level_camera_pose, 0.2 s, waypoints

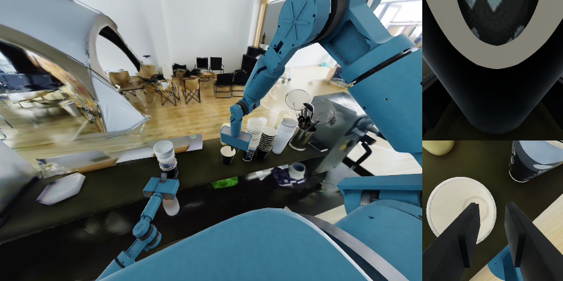R 136 520 547, 14 94 32, 88 3 -48, 23. L -220 621 469, 11 17 98, 99 0 -11, 67. Base. Head -23 40. Camera 645, 0 64 77, 100 -1 0
R534630387514594532588503452023 L445655367511517598599500489067 B500500500 E500500

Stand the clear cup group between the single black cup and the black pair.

R534629387514594532588503452023 L445655367511517598599500489064
